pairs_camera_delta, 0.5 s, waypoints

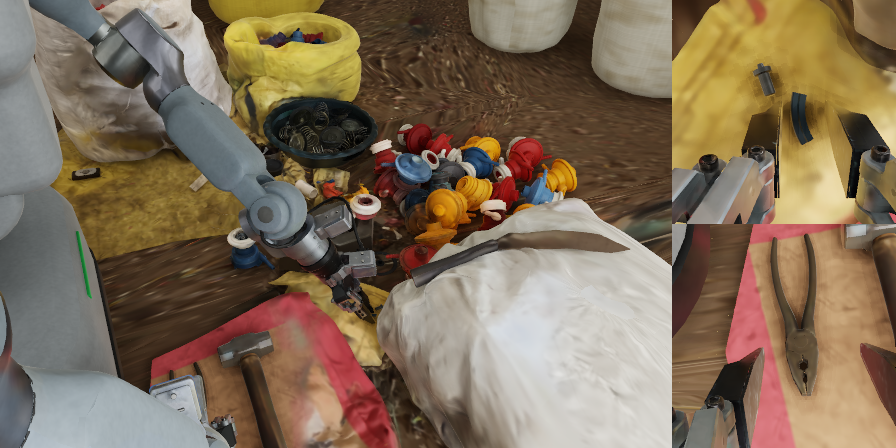R -187 273 752, -23 16 96, 94 -22 26, 54. L 65 171 1062, 54 66 53, 2 62 -79, 24. Camera 836, -1 -77 -64

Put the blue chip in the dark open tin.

R: position x=+0 y=+0 z=+0 grip=+1 | L: position x=-2 y=+1 z=+5 rotation rx=+0.0 ry=-0.3 rz=+0.1 grip=-11
